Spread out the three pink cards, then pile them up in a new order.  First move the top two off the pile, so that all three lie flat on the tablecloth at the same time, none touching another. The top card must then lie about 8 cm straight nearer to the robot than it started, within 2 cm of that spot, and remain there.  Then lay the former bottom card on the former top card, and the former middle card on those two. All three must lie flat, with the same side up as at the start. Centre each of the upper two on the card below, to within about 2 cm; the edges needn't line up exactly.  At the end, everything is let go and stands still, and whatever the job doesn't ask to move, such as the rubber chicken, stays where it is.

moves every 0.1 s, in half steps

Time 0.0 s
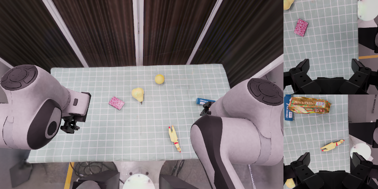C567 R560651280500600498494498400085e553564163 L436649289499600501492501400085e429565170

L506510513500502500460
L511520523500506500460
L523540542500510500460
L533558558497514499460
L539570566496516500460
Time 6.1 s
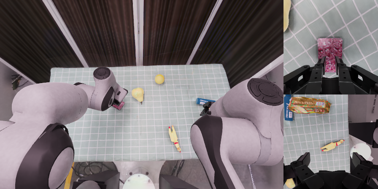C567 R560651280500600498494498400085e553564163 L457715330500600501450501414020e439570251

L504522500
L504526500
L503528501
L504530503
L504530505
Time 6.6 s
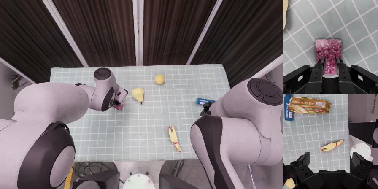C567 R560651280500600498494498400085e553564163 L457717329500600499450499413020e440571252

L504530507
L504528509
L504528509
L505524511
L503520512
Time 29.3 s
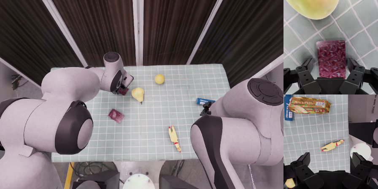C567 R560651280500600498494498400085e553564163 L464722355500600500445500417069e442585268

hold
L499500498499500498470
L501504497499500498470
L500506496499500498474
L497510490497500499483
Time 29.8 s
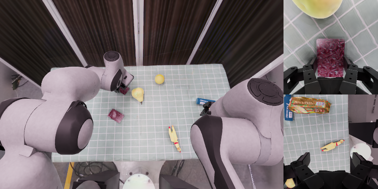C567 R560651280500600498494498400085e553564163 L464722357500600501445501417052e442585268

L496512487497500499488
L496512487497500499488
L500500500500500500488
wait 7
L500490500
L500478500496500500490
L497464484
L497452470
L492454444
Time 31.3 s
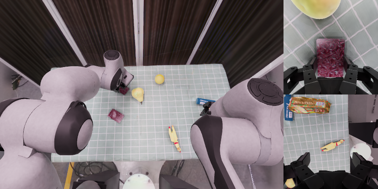C567 R560651280500600498494498400085e553564163 L464720356500600500445499417052e442584267

L489458414
L488466399
L488470388
L488472385
L491474391505500497490
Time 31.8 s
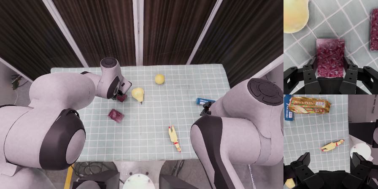C567 R560651280500600498494498400085e553564163 L461719341499600497445497417052e441577260

L491474391507500496490
L493472390507500496490
L495472394507500496490
L495474398505500497490
L496476406505500497490
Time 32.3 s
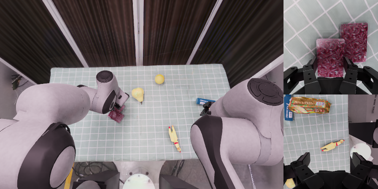C567 R560651280500600498494498400085e553564163 L458719324499600497445497417052e440571252

L497478417505500497490
L499480429507500496490
L502480450507500496490
L504486458507500496490
L506490466505500497490
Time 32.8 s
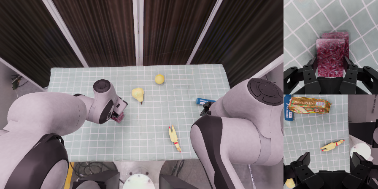C567 R560651280500600498494498400085e553564163 L457719314499600498445497417052e439567247

L505492469505500497490
L507492474505500497490
L506494481505500497490
L508498485505500497490
L508498489505500497490
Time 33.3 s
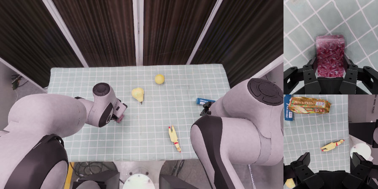C567 R560651280500600498494498400085e553564163 L457720311499600497445497417052e439567246

L507500492505500497490
L508500494505502497490
L509502496505502497490
L509502496
L509500496
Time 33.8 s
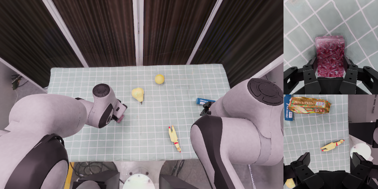C567 R560651280500600498494498400085e553564163 L457721311499600498445498416052e439567246

L509500496
L507498496
L506498495
L505498496
L503496496
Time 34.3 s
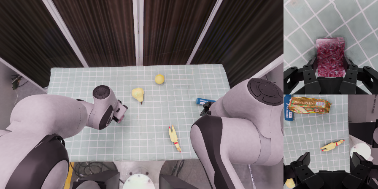C567 R560651280500600498494498400085e553564163 L458721311500600500444500417052e439567247

L501496497
L499496498
L497496499
L497496499
L497496499
L497496499
L497496499
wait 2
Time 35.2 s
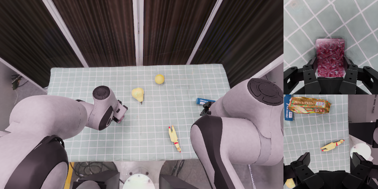C567 R560651280500600498494498400085e553564163 L458721310500600500444500417052e439567246

hold
hold
L498500501500500500518
L498500501500500500518
L498500501500500500518
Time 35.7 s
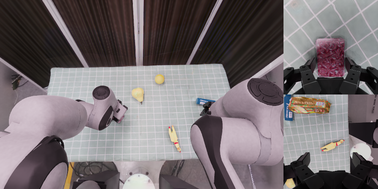C567 R560651280500600498494498400085e553564163 L458720311500600500444500417064e439567246

L498500501500500500509
hold
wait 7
L500486500
L500472500
L500438500
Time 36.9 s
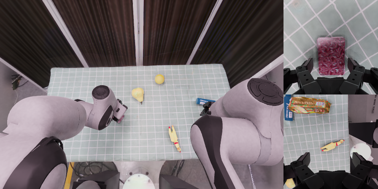C567 R560651280500600498494498400085e553564163 L458719311500600501444501417069e439566244

L500408496
L501380493
L500366491
L501380488
L502404486
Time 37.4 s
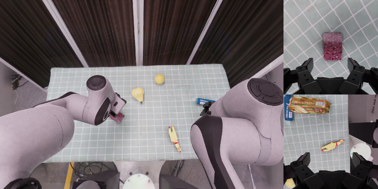C567 R560651280500600498494498400085e553564163 L457699313500600502444501417069e437560229

L501444484
L503476483
L504498485
L505506488495500498500
L505506491495500498500
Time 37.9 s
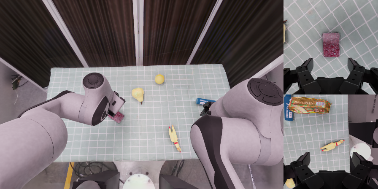C567 R560651280500600498494498400085e553564163 L457694311499600502444501417069e436558222

L506504495
L505502497
L504502500
hold
hold
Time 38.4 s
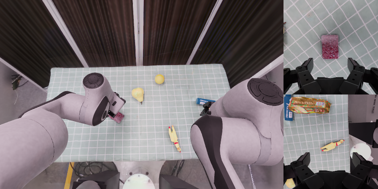C567 R560651280500600498494498400085e553564163 L457694310500600500444500417069e436558222

L500500504
L500500504
L500500504
L502500504
hold
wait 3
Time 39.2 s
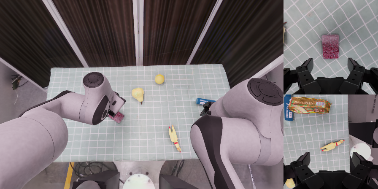C567 R560651280500600498494498400085e553564163 L458694311500600500444500417069e436558222

hold
hold
hold
hold
hold
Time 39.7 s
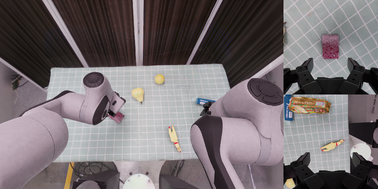C567 R560651280500600498494498400085e553564163 L458694311500600500444500417069e436558222

hold
hold
hold
hold
hold
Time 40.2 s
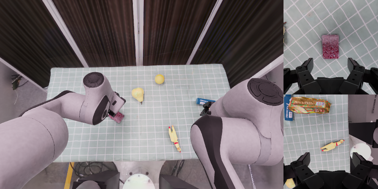C567 R560651280500600498494498400085e553564163 L458694311500600500444500417069e436558222

hold
hold
hold
hold
hold
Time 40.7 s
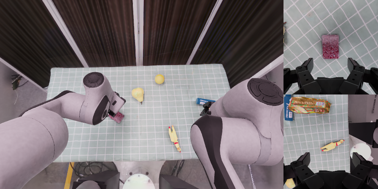C567 R560651280500600498494498400085e553564163 L458694311500600500444500417069e436558222

done
